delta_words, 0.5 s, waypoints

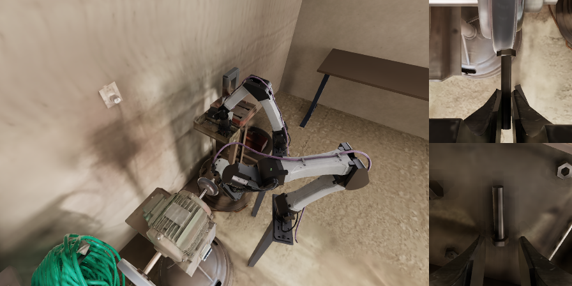R 67 896 907, 12 93 35, 96 -2 -28, 26. L 41 672 357, -57 74 36, 53 -1 85, 8. Camera 1834, 0 73 68, 100 0 0

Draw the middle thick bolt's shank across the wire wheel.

R left 3 down 5 tipnear 1 ccw 1 tipleft 1 open 1 L left 12 up 5 ccw 1 close 8
